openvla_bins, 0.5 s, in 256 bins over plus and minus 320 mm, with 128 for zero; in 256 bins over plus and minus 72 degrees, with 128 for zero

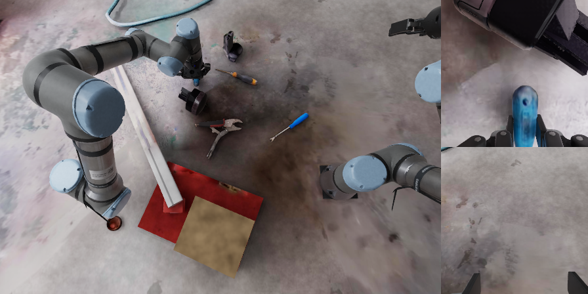R 534 -331 742, -2 -23 97, 100 0 1, 88. L -109 -316 1157, 0 27 96, -100 2 0, 25. Camera 1060, -1 -27 -96

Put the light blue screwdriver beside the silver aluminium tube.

128 128 128 128 128 128 255 128 128 128 128 128 128 138
